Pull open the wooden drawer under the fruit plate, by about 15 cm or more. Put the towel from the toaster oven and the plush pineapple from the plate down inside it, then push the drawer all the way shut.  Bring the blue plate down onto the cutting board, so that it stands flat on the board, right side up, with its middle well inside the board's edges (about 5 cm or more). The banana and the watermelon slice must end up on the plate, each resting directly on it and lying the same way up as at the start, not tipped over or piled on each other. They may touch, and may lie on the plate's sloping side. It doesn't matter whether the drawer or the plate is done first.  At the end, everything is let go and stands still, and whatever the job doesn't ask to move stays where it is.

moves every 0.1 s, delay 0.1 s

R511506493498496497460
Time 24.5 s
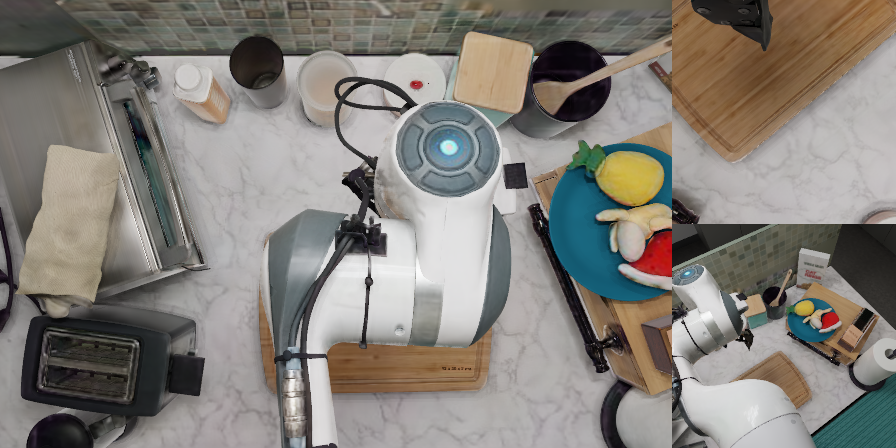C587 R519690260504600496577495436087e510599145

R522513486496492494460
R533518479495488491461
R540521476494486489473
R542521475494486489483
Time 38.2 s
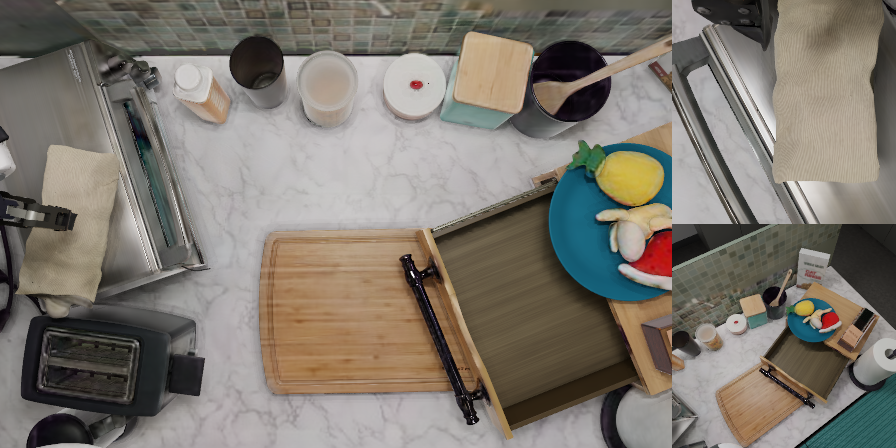C587 R402685260500600499598500480087e474619168

R503497509501505500500
R503498509501505500500
R502498507501504500500
R501499505
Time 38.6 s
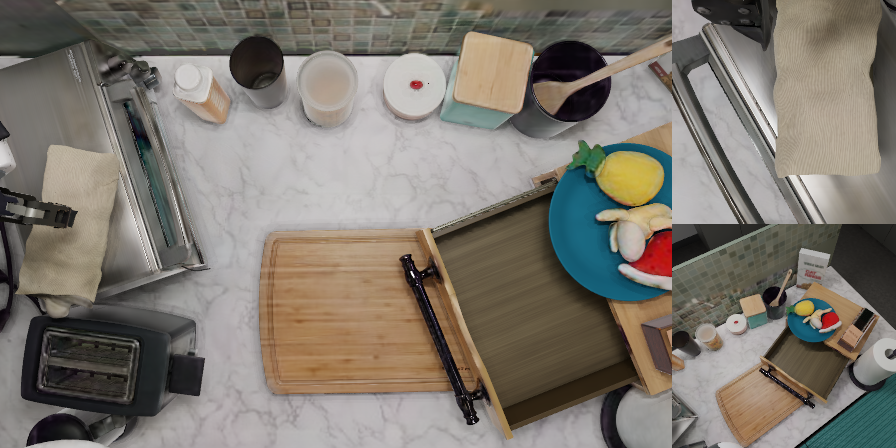C587 R402684262500600500597500477087e474620169

R501500503
hold
hold
hold
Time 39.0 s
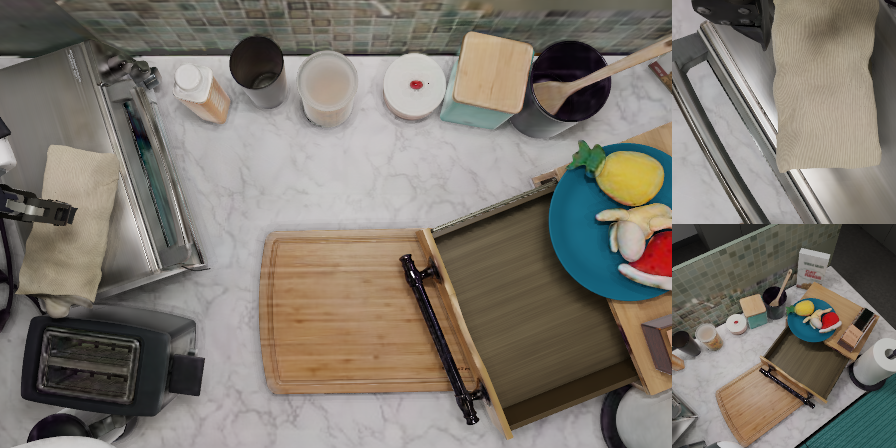C587 R402685263500600500597500475087e473620170

hold
R501510500
R500520500
R499534500500501500500
R498545501
R498550501
R499549500
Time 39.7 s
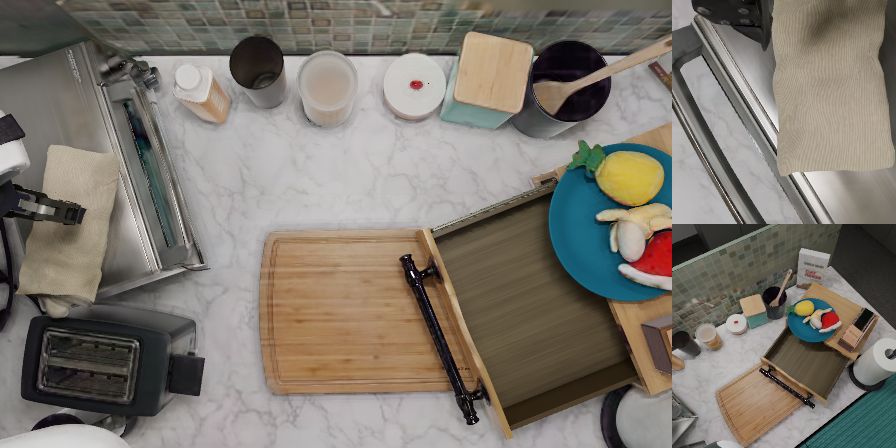C587 R402695263501600499597499474087e473621170

R500541499
R500533498
R500526498
R500523498
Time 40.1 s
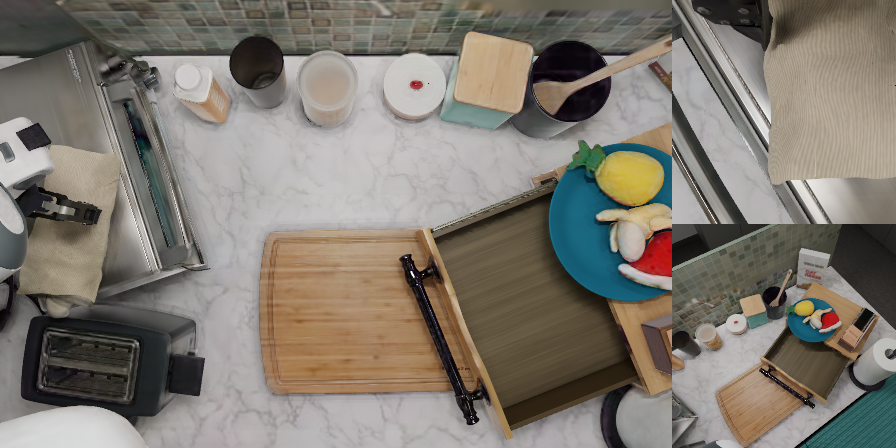C587 R402705264501600499597499474087e473621171

R501518497
R502516496
R502514495
R502514495
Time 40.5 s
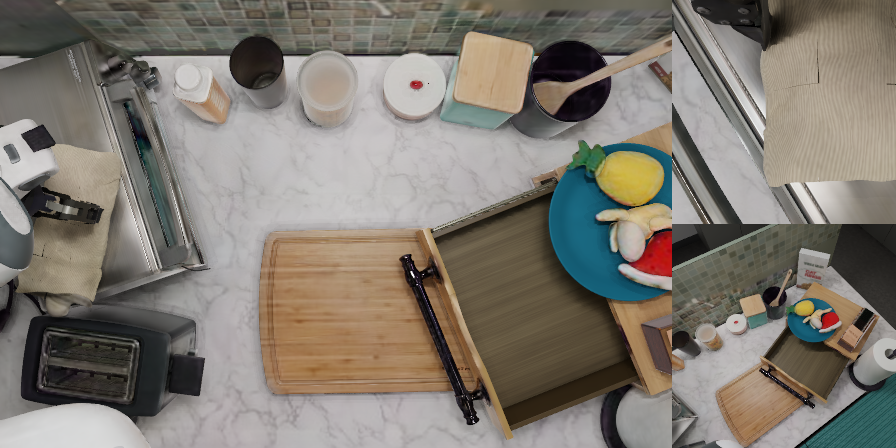C587 R401706264501600499597499474087e473621171

R502514495501501501460
R502514495501501501460
R503514494500500500460
R504516493500500500460
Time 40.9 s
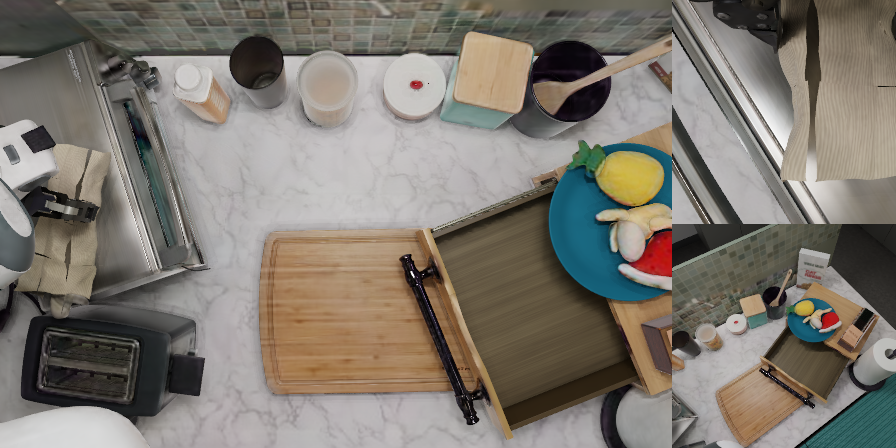C587 R400705265499600501596501474064e473621170

R506517492499500499460
R507520492499500498460
R506521492499500498460
R505519493499499499465
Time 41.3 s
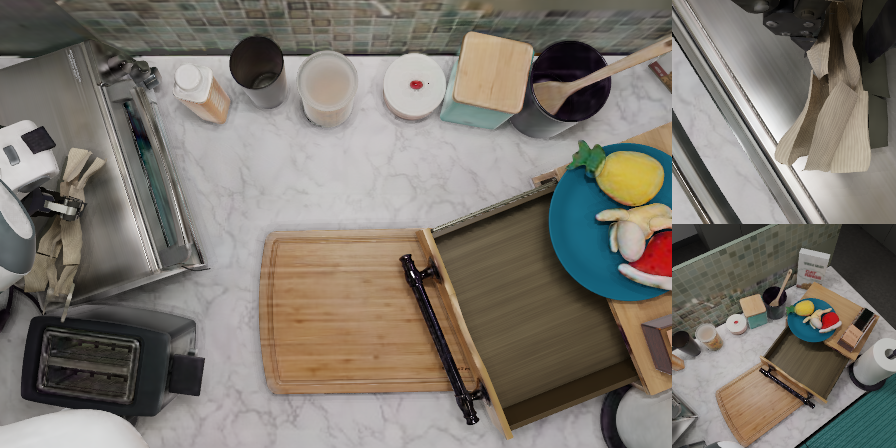C587 R401705265499600501596501473034e474620170

R505519493499499499466
R505519493499499499466
R505519493499499499466
R505518493
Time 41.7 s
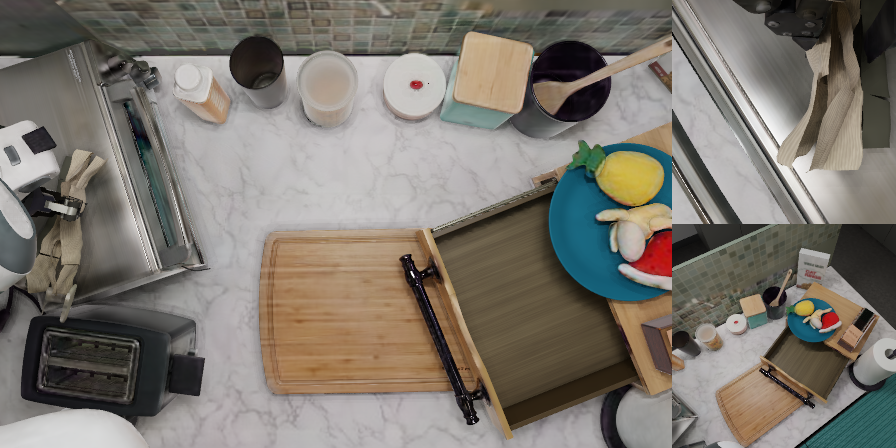C587 R401705265499600501596502473034e474620170

R505509493
R505500493
R505486493
R505473493
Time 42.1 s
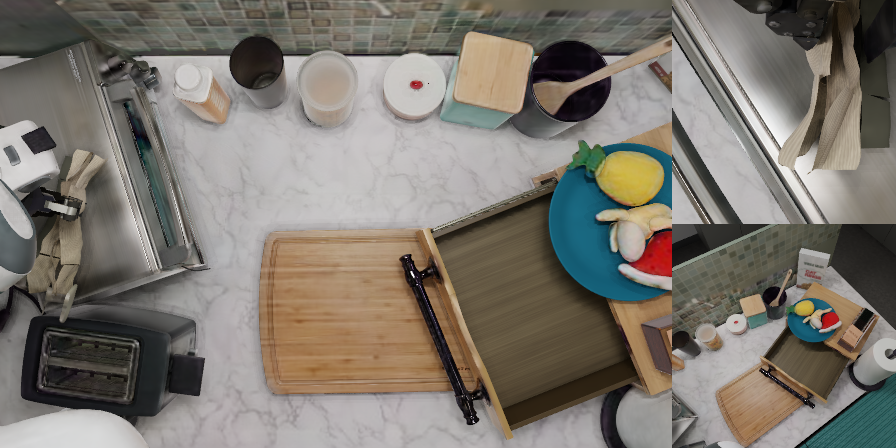C587 R401704265498600501596502473032e474620169

R505455492498499498468
R505442493499499498470
R503443495499499499473
R502449497500500499478
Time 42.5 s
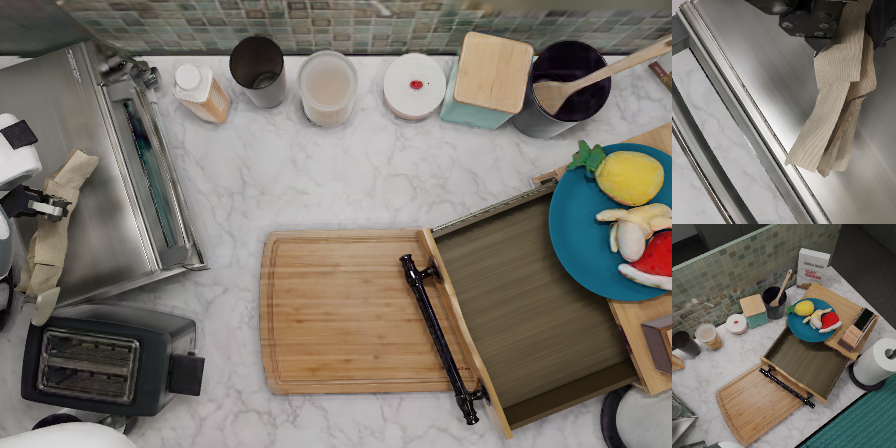C587 R401691264499600501596501473018e474620169

R502469498499500499482
R501486499499500499484
R501498500499500499484
R500503501499500499485
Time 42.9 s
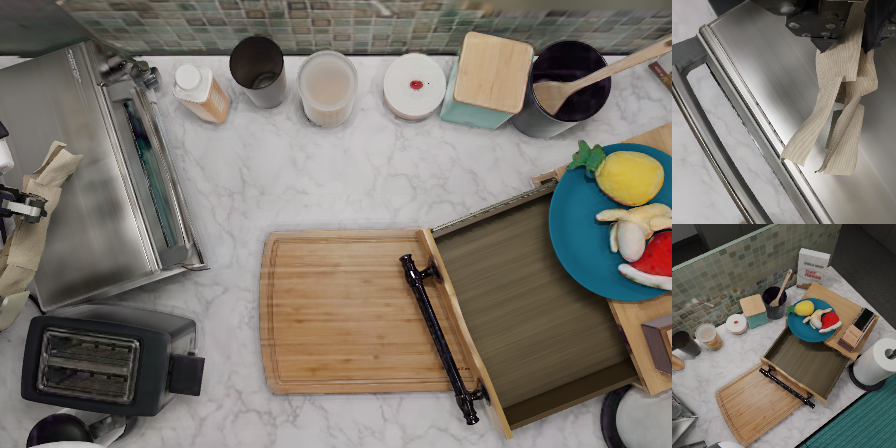C587 R402682263499600501596501473016e474620169

R500504500
hold
hold
hold
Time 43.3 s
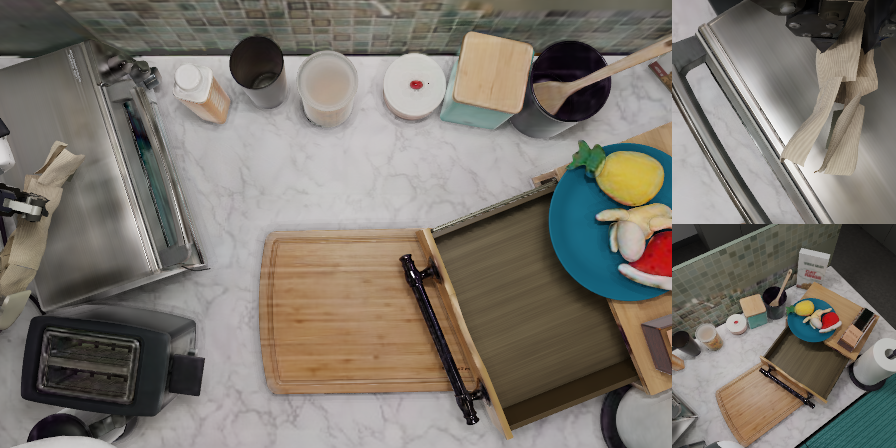C587 R402683263499600500596501473016e473621170

hold
hold
hold
hold
